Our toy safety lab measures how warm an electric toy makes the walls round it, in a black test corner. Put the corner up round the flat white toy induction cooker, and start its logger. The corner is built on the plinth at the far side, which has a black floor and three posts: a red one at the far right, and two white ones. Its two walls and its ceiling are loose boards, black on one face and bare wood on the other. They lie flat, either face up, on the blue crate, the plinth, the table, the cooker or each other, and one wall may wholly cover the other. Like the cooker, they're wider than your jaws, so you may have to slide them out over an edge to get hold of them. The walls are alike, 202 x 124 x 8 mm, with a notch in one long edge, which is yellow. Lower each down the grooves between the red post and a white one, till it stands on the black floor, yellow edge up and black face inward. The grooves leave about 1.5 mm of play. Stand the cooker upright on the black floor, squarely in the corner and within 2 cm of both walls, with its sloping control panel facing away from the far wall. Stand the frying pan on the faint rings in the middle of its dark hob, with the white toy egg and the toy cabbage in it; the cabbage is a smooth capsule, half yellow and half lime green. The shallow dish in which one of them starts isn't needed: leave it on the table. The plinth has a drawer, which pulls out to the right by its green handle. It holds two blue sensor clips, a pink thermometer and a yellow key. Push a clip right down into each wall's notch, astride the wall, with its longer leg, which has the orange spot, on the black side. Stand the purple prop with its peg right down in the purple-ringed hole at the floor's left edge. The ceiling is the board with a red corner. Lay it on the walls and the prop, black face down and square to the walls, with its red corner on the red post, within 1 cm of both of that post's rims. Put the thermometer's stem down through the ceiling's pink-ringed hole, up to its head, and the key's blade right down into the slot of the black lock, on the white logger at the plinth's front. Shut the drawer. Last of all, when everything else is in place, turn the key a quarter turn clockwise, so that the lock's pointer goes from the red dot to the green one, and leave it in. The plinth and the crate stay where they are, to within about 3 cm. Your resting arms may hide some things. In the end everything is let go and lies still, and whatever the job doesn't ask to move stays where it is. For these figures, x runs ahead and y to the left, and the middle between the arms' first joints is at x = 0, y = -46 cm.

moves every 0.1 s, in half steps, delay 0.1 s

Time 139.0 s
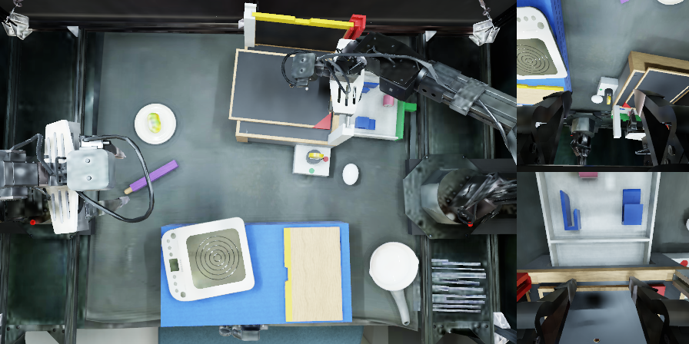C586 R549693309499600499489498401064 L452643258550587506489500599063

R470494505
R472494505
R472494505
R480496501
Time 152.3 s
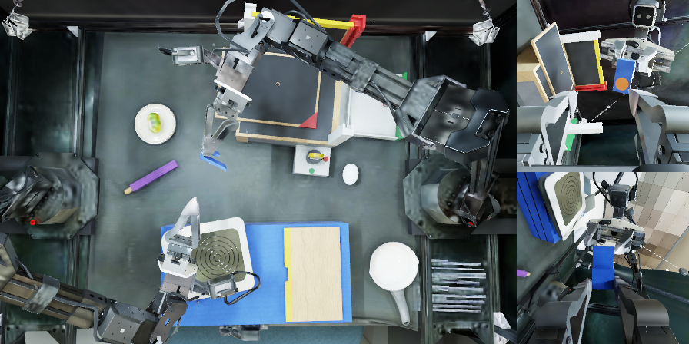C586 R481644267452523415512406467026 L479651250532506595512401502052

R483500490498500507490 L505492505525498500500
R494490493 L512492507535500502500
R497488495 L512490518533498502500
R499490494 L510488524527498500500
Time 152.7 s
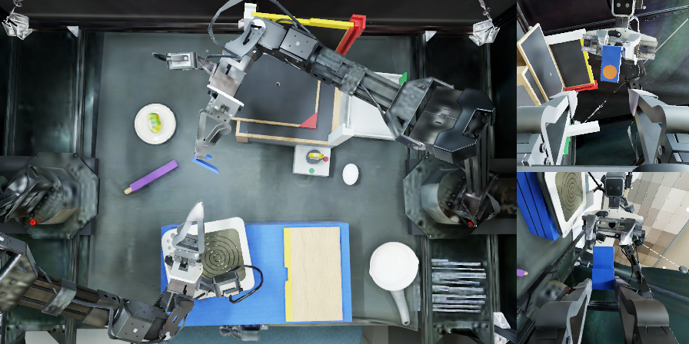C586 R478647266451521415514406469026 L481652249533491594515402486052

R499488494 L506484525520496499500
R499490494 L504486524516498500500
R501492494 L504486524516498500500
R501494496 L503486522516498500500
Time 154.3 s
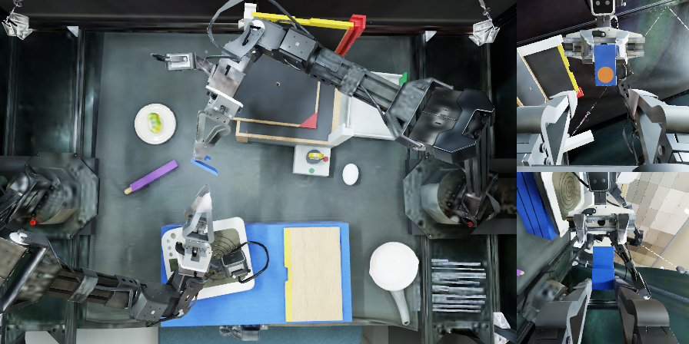C586 R477646265451519415515406470026 L484651254532475591517406469052

hold
hold
hold
hold
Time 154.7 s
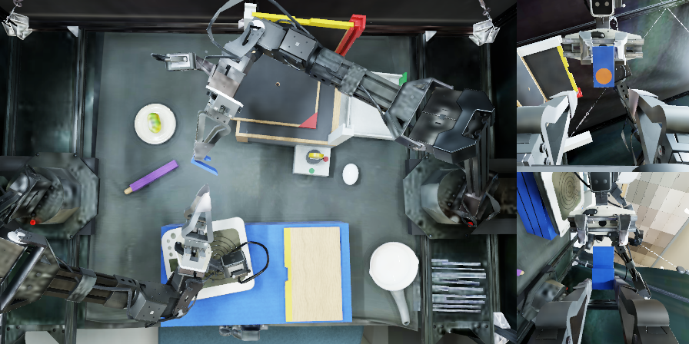C586 R477646265451519415515406470026 L484650255532475591516406469052

L506498515
L511494528
L509494529
L508494527500498500500
L509494520
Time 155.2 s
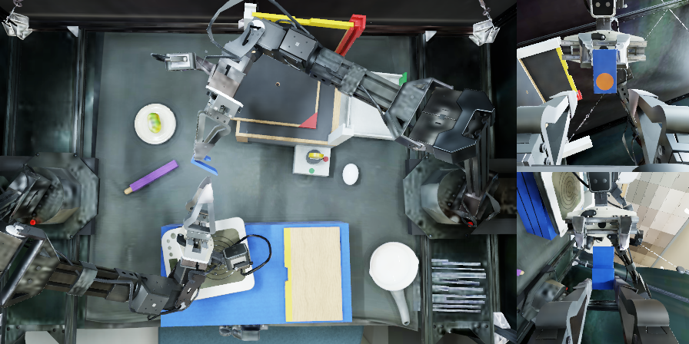C586 R477646265451519415515406470026 L485649259531475592516406469052

L509494519
L508496517
L508496515
L505496513
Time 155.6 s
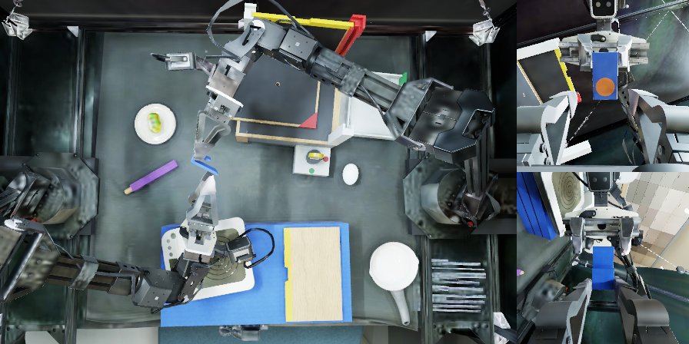C586 R477646265451519415515406470026 L486648262531475592515406469052

L506496515
L505498511
L504498507
L503500503
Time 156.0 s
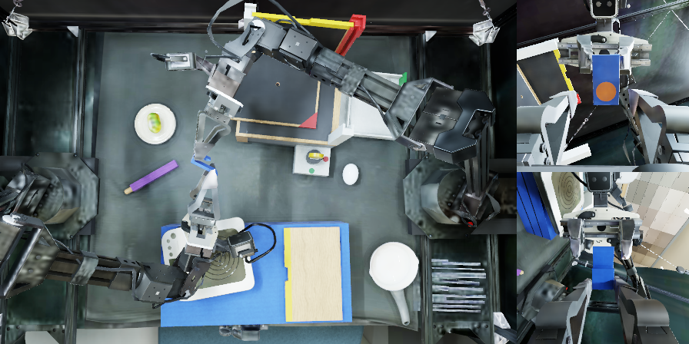C586 R477646265451519415515406470026 L487648264531475592515406470052

hold
hold
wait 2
L502500501500498502460
L502500500500500502460
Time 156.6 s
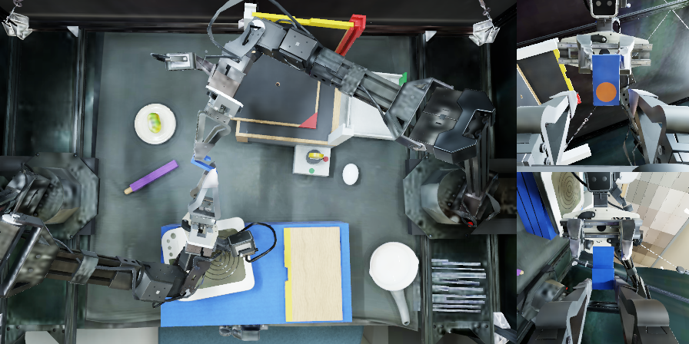C586 R477646265451519415515406470026 L487648265531475592516406469046

L502500500500500502461
L500504500500498502475
L500504500500498502476
L500502500498500500476
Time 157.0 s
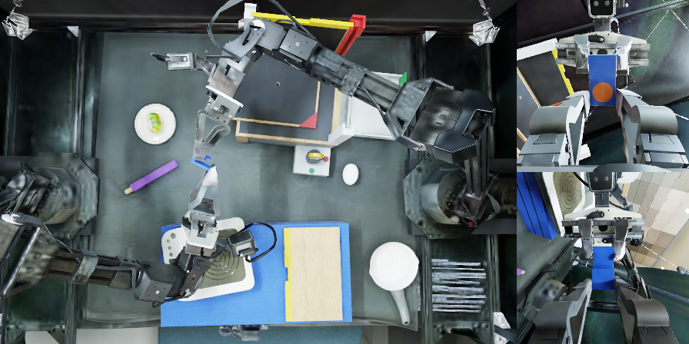C586 R477646265451520415515406469026 L487647264531475592516406469025

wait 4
R500500500498500500527
R500498500498500500527
R500498500498500500523
R502506500501500498505 L501496498
R502506500 L501496498
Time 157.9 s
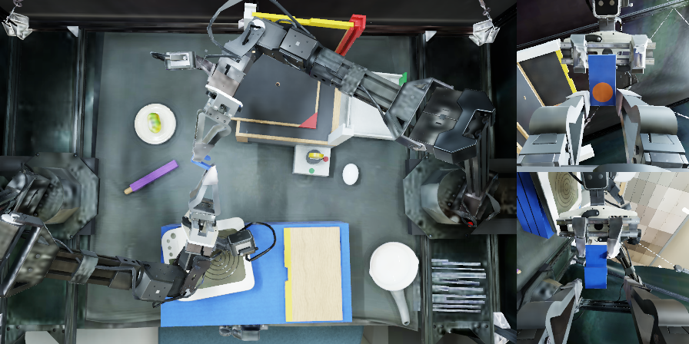C586 R477645265451518415516406471051 L487648265531477592517406470025

R502508500 L501496498
R502506500 L501496498
R516496525504498499500 L504496499500500502490
R532486548506498499500 L507496502501498504490
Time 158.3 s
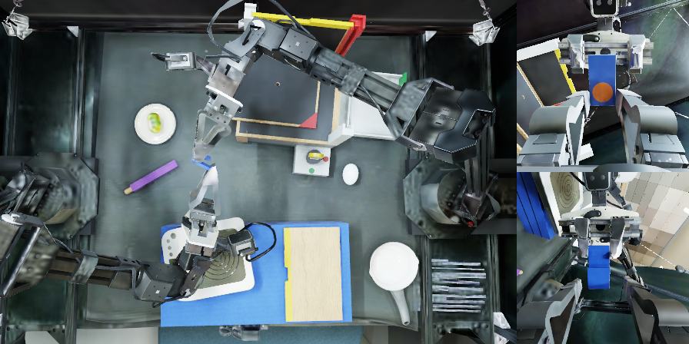C586 R477646265451519415515406470051 L487648265531476592517406470025

R543478570508498498500 L507496504499496506490
R534480564506500499500 L507498504499496504490
R533472544520496497500 L519494512496492517490
R538468528533492492500 L533490517493486532490
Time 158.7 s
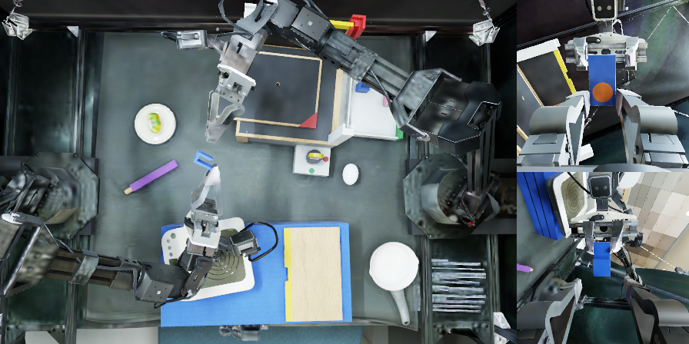C586 R484643273453523415514407467051 L488647265531477592520407470025

R543462516543490492500 L543488525491484539490
R545456516548492493500 L545486526491482539490
R545458516550496492500 L547488524489482540490
R547460516550498492500 L546490522489482540490
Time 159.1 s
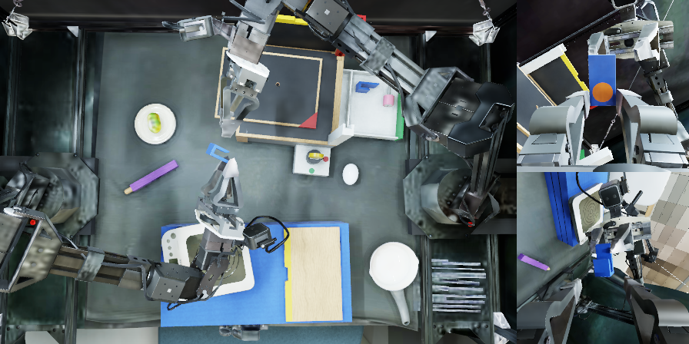C586 R491638276460546421511416446051 L495644268526488596544413477025

R546462512550502494500 L546490522489484540490
R547464509548502495500 L547490524491484539490
R546466503548506495500 L549490523491484539490
R546470503546508495500 L547490524491482539490
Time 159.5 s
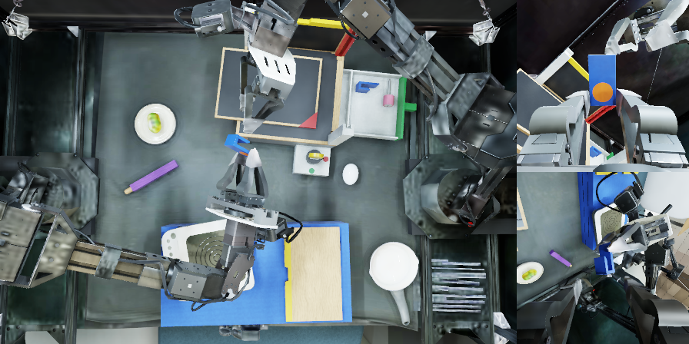C586 R500631278462568438507435424051 L503642272518498598566426487025

R529484501530506497500 L530494515491488525490
R526492504526508498500 L526496514493490522490
R526498506526510498500 L528494512493490524490
R526494504528510497500 L528494514494490526490
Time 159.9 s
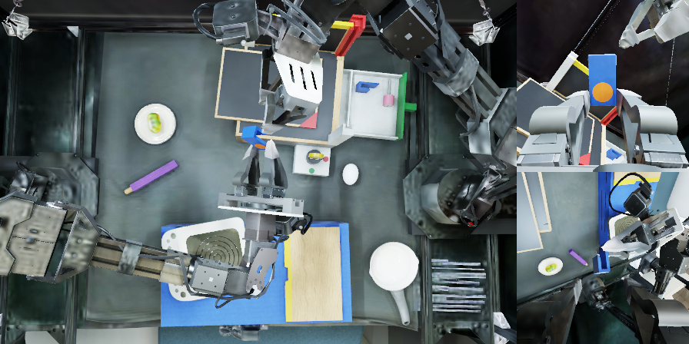C586 R507626279460580455502452412051 L508640274510505599579439495025

R515498501518504498500 L519496512495492515490
R511504502514504497500 L517496510496494511490
R510506506512508497500 L516496508497494513490
R509504504514508499500 L516498508497496513490
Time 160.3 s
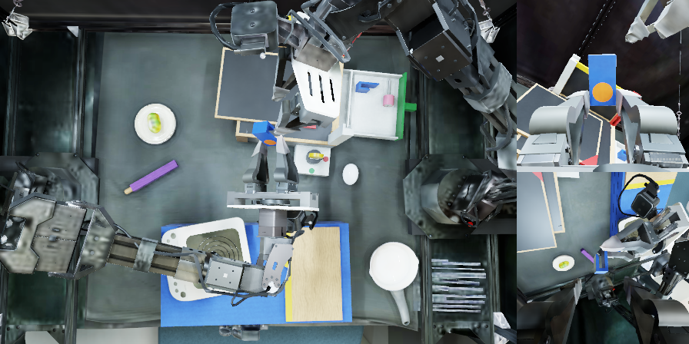C586 R511624279459585466499463407051 L511639276505508600585448500025

R509504502514508499500 L514496509497496513490
R507506504512508497500 L514496509497496513490
R507506504512506497500 L514496509497494513490
R505508505510506498500 L512498507498496509490
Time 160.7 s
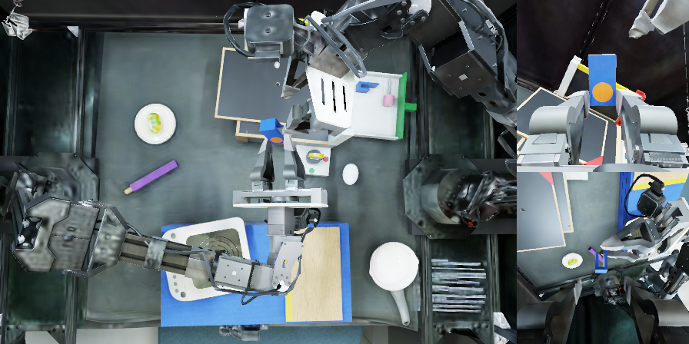C586 R513622279457587475496471404051 L513638277501510599589455503025

R499512504503504497500 L508498506
R495512503 L505500505
R493516504 L503500505
R493516504 L503502505
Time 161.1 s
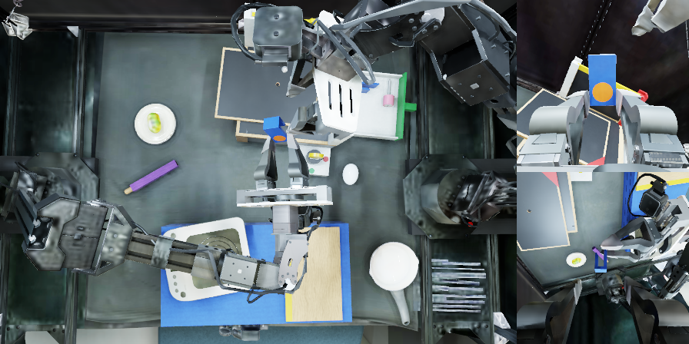C586 R515621279457588479494474404051 L514638277500511599590457505025

R493516504 L505502503
R493514504
R493514504
R492514502
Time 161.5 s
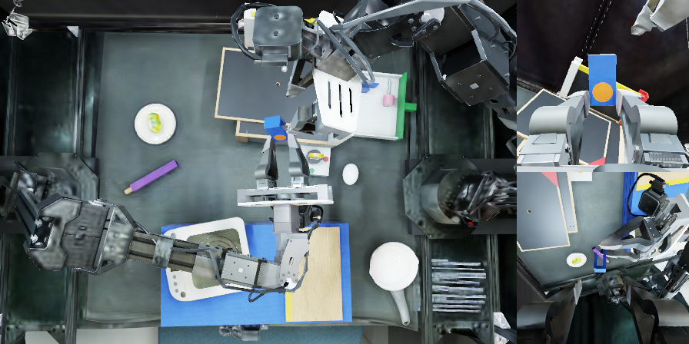C586 R515621279457588479494474404051 L514638278499511599590457505025

R494510501
R496508501
hold
hold
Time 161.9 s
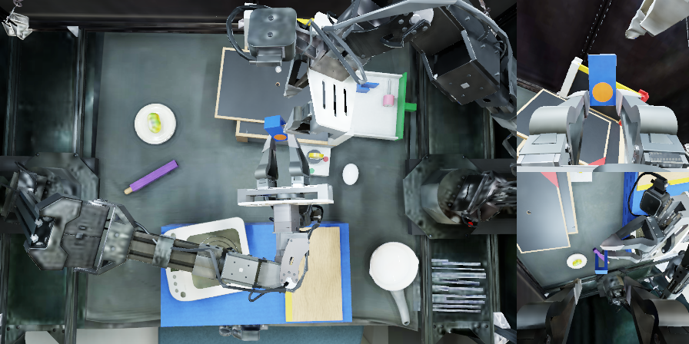C586 R514623280458588478493473404051 L514638278499511599590457505025

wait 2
R493514496
R486528493
R486528493
R488524493502498500500
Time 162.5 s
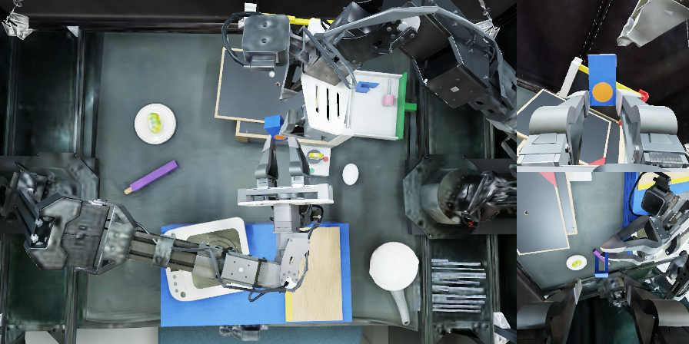C586 R512626279458588478493473404051 L514638278499511599590457505025

R490520494
R492520494
R493516496
R493514498
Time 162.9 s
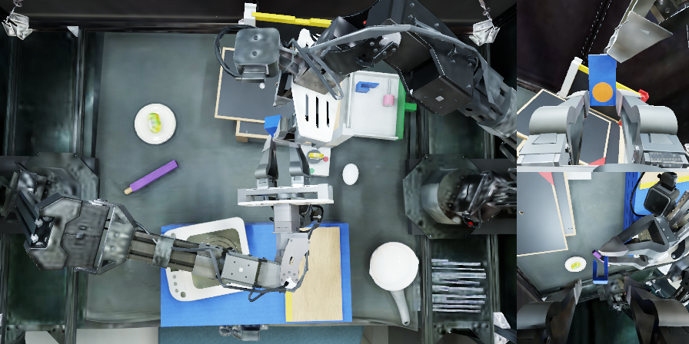C586 R510630278459588478493473404051 L514638278499511599590457505025

R493512498
R495512495
R495510497
R498506499
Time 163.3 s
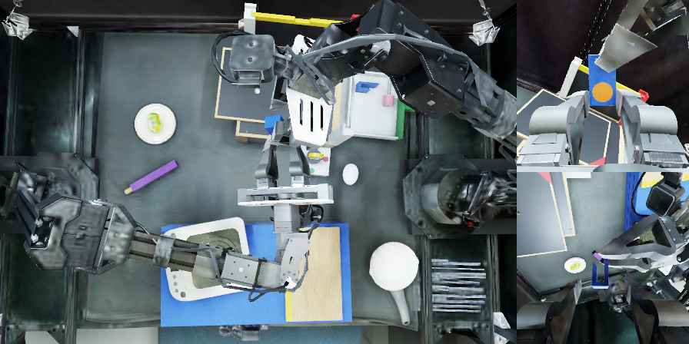C586 R509633277459588479493473404051 L514638278499511599590457505025

hold
hold
hold
hold
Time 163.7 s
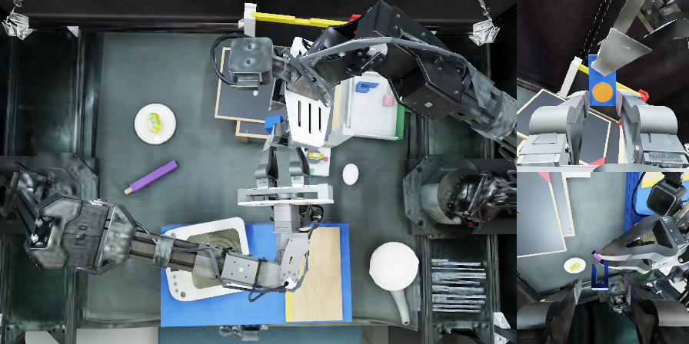C586 R509633277458588479493473404051 L514638278499511599590457505025

hold
R500500500500500500460
R500500500500500500460
R500500500500500500461
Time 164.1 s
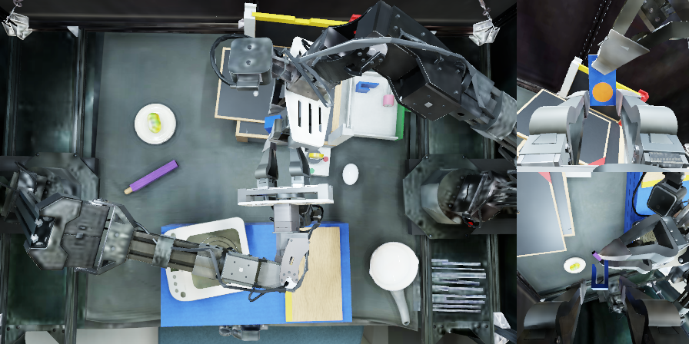C586 R509633277459588479493474404030 L515638278499511599590457505025

R500500498500500500480
R499500496500500500482
R500500498500500500482
R500500498500500500482
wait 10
L498500500500500500522
L498500500500500500522
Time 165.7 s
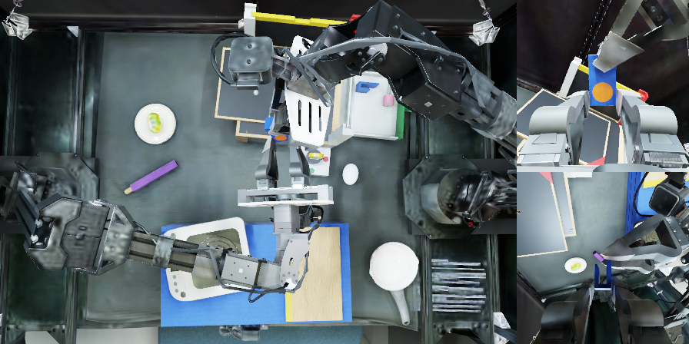C586 R509633277459589479493474404019 L515638277500511599590457505026

L498500500500500502518
R503498505
R503498512 L501500494
R503498512 L501498494
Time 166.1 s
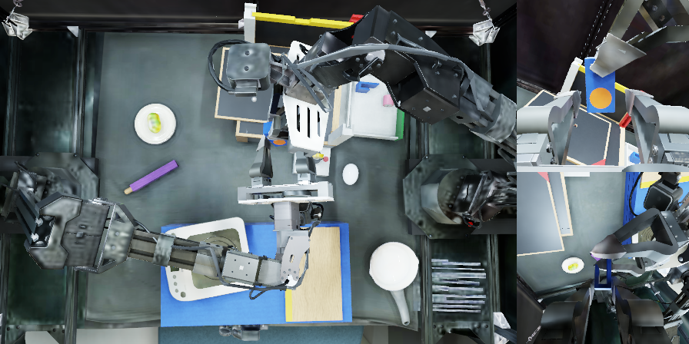C586 R508633276459588478495474404019 L514638279499511599590458506045

R504500509 L501500494
R504500509 L502498465
R501498506 L501494434
L501492411
L503496427
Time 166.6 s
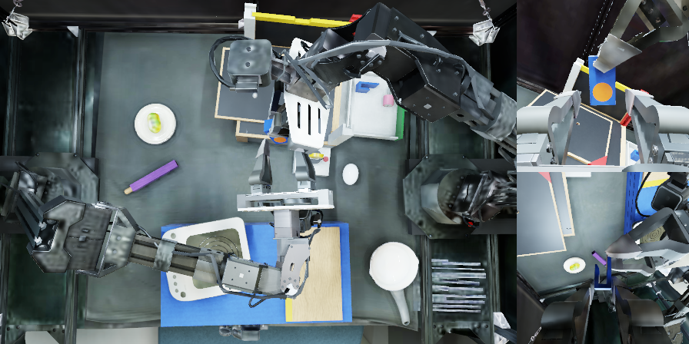C586 R509633277459589479494474404019 L514637273498511599591458506045

R507508527501498506490 L494498448492498492500
R512518557501498514490 L484500467486494485500
R516524576500500518490 L477502473481492482500
R518522582501502520490 L476502479478492478500
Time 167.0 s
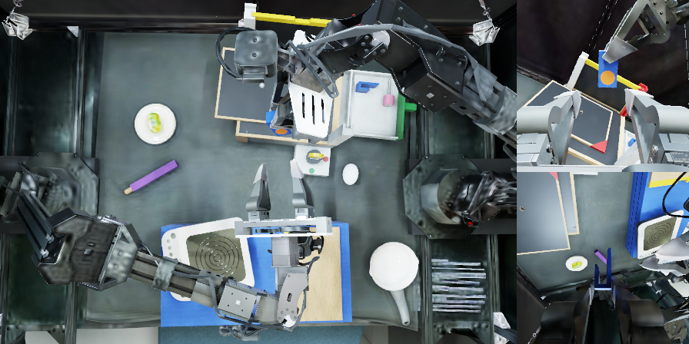C586 R510635282455587479496475403019 L512637265497515599589455510045

R517518578503502520490 L473498484478492476500
R514516575505502521490 L470492493477492475500
R516514576507502521490 L467486500475492473500
R517514578509504520490 L466488504476492475500
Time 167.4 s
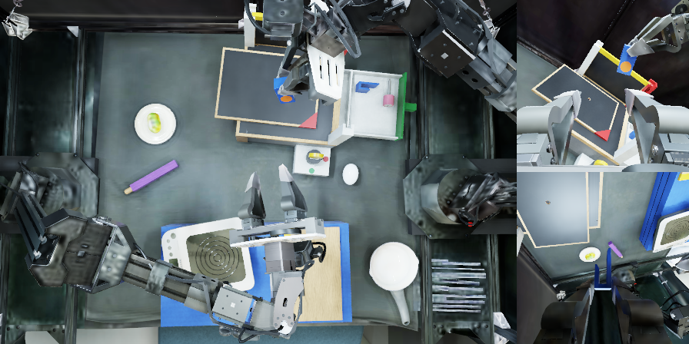C586 R513638295446582481498476403019 L509639262494525597583448518045

R518512576509504520490 L466492504476492477500
R521510577511506520490 L465494508476490477500
R521510577511506520490 L465494510476490477500
R522510577512506518490 L468496514476490477500
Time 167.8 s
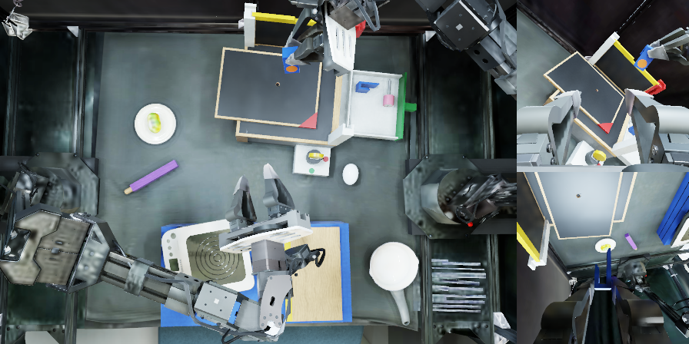C586 R516641311435575489498484401019 L503639262494540591574440531045

R522512577512508518490 L466496514476490477500
R522518577514508515490 L466498512476490477500
R522522575514508515490 L468496512478490476500
R521542569511508512490 L468498512476490477500
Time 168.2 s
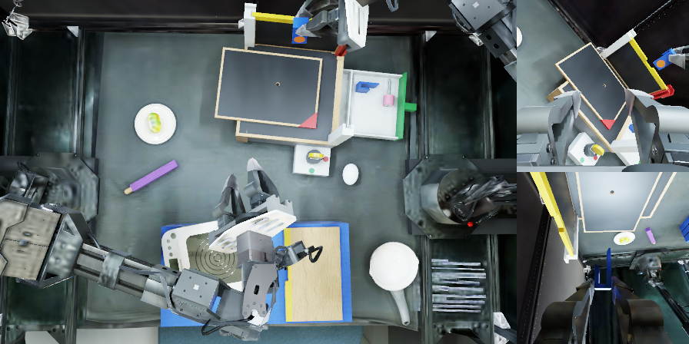C586 R521642325428569499495494400019 L498639263495552585564436543045

R519560561509508510490 L465500510476490477500
R514566552508508508490 L467500510476490479500
R507544531503506505490 L464502511474490475500
R501526514 L457504510468488471500
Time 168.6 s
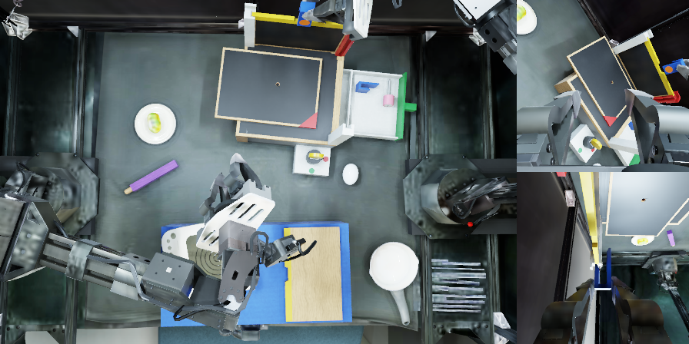C586 R525649336424564508491501400019 L492640264498564577553436555045

R497514503 L453504509466486469500
R496512501 L453504509464486470500
R496512499 L452506507464486470500
R496512499 L454508505464486470500
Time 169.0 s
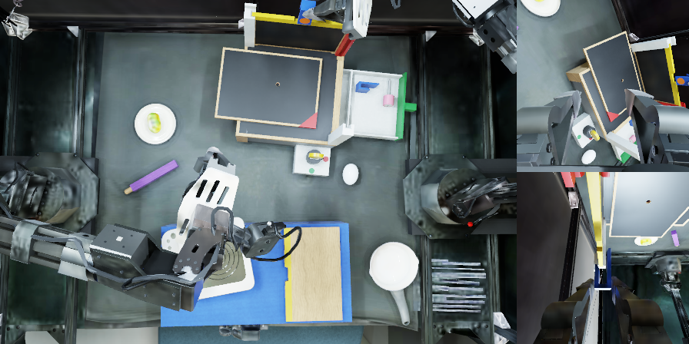C586 R525650337423564509490501401019 L485640265505577564538440570045

R498508499 L453510503466486469500
R498506499 L452510499466488469500
L452512497464488471500
L452512495464486471500
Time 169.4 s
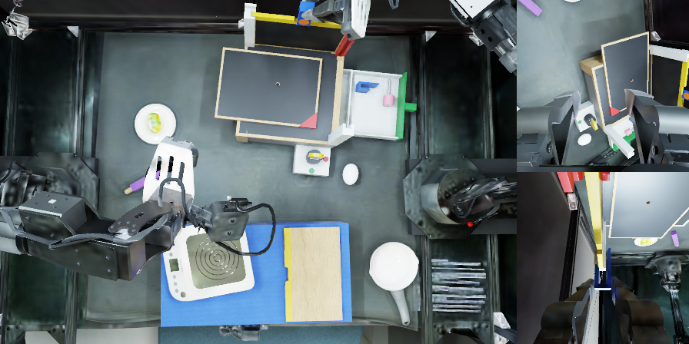C586 R525651337423564508490500401019 L476640266516586548521449584045

L453512495464486471500
L453512491462486472500
L452514487462486472500
L451514485462486472500
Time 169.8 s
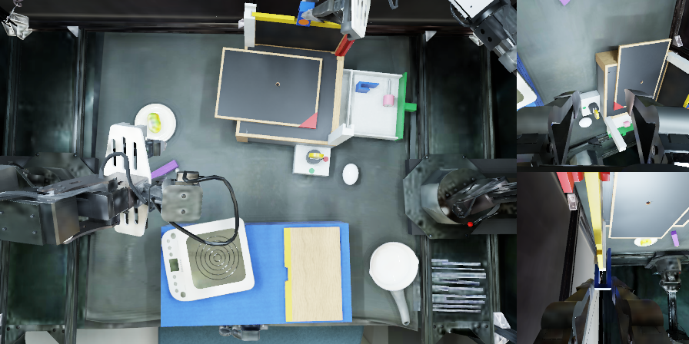C586 R525651337423564508490500401019 L467641265529590532507465593045

L454514480465486475500
L462514480468488479500
L471514482473490484500
L479514482478492487500
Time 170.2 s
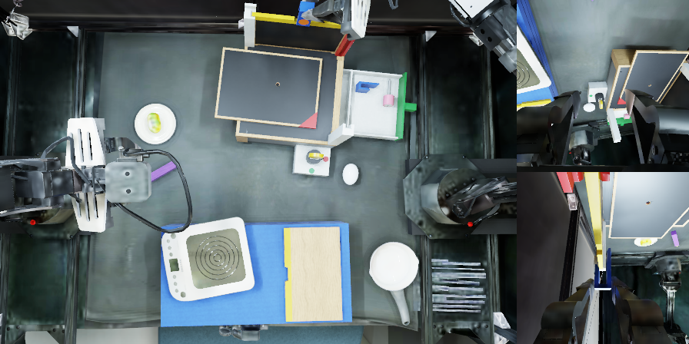C586 R525651337423564508490500401019 L458641262541589518496483598045

L486512483481494490500
L490514484484494494500
L493512487486494495500
L495512487487496497500
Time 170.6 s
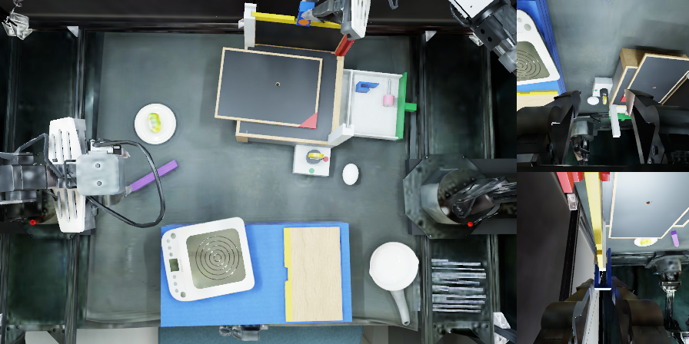C586 R525651337423564508490500401019 L453641260547587511492492599045

L495510489487496497500
L495510489487496497500
L500510492491496498500
L506510492494498499500
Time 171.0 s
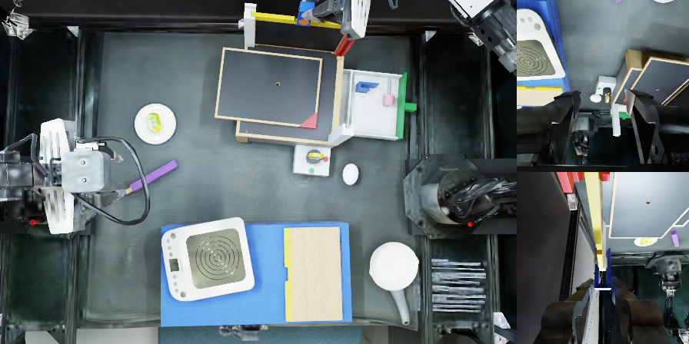C586 R525651337423564508490500401019 L451641259550586508490497599045

L509510496
L509510496
L511510495
L512510497
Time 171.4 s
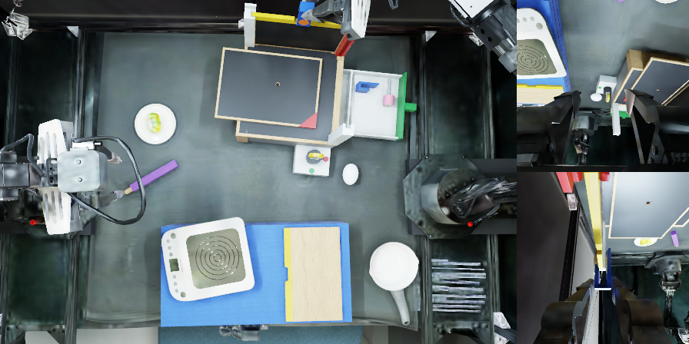C586 R525651337423564508490500401019 L450641258551586507489499599045

L510510498
L506506499
hold
hold
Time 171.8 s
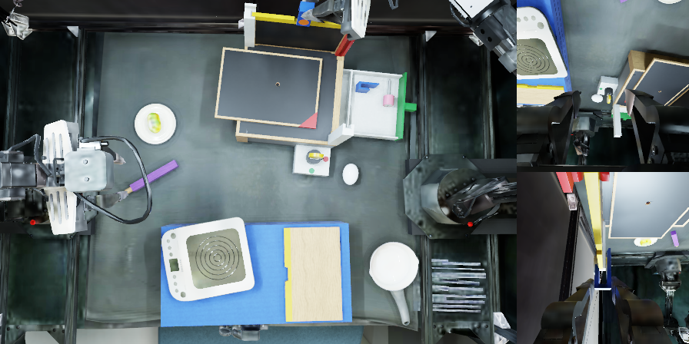C586 R525651337423564508490500401019 L451642258550586506489500599045

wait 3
R500504502
R500508498
R500516498
R500522498
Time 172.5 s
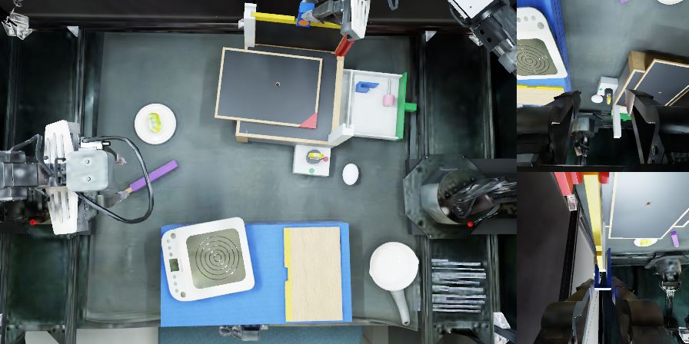C586 R525652337423564508490500401019 L452643258550587506489500599045

R500522500
R500524500
R499520502
R498516500
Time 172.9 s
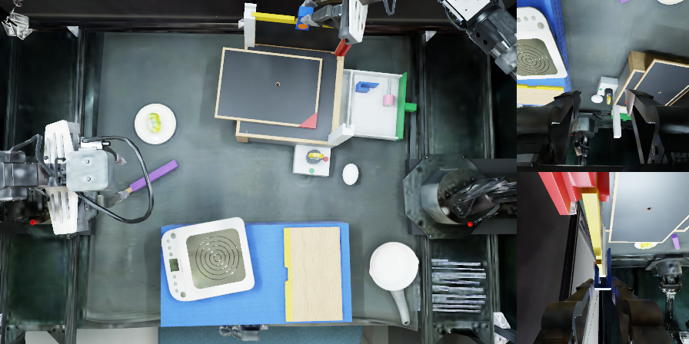C586 R525656337423564508490501401019 L452643258550587506489500599045

R499510506
R502508508
R502506508
R500504510
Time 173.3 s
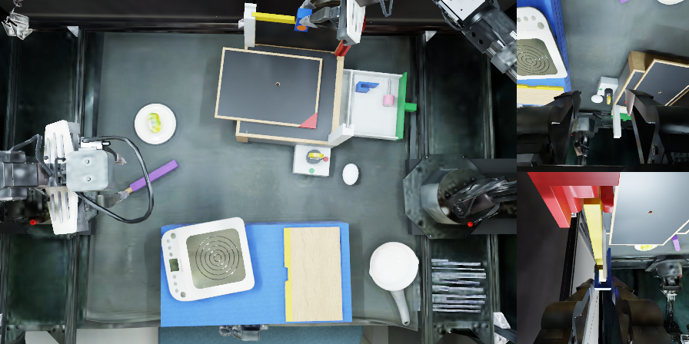C586 R524658337423564508490500400019 L452643258550587506489500599045

R502504510
R500506508
R502506508
R501510506
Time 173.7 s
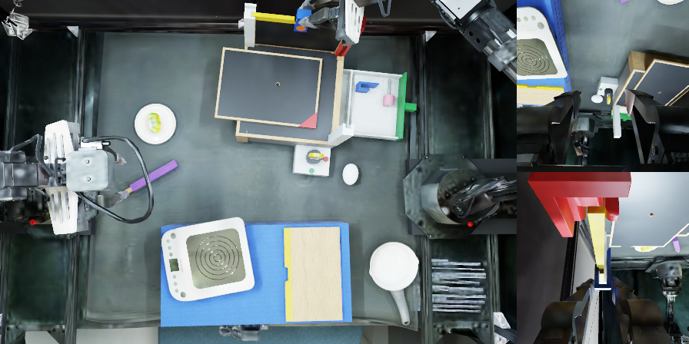C586 R524659338423564507491500400019 L452643258550587506489500599045

R503514503
R502520501
R502514501
R502508501
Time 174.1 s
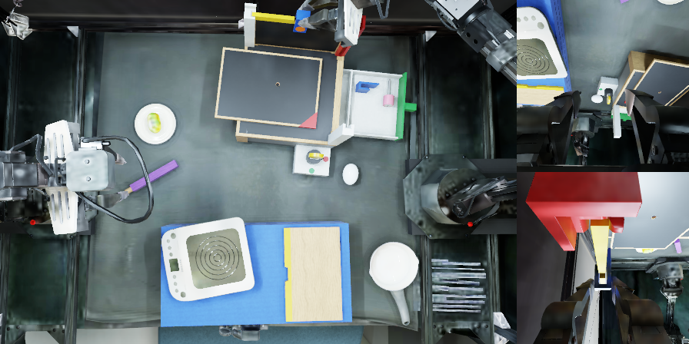C586 R524661338423564508490501400019 L452643258550587506489500599045

R502504501
hold
R502504501
hold
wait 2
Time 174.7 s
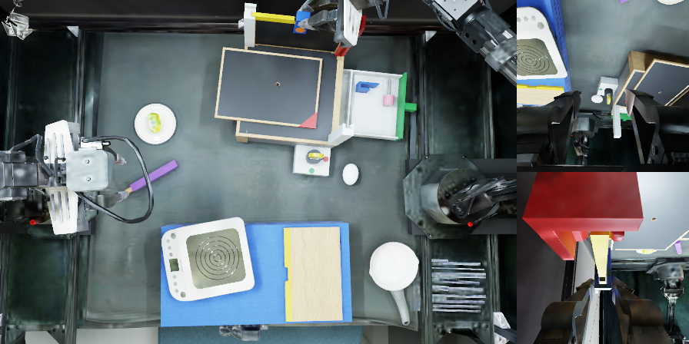C586 R524662338423564508490500400019 L452643258550587506489500599045

hold
R500506500
R500512498
R500512498
R500512500
R500514498
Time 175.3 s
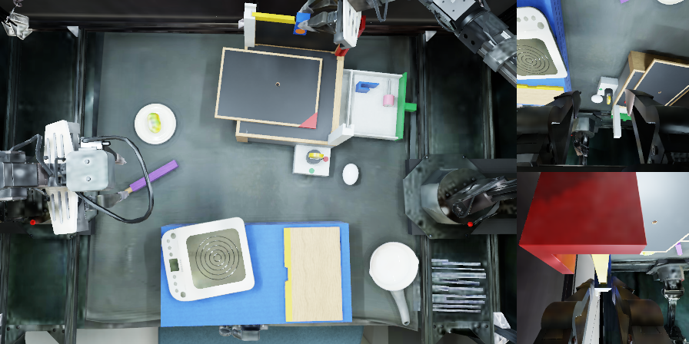C586 R525663338423564508490500401019 L452643258550587506489500599045

R500510498
R498510500
R498514499
R500510498
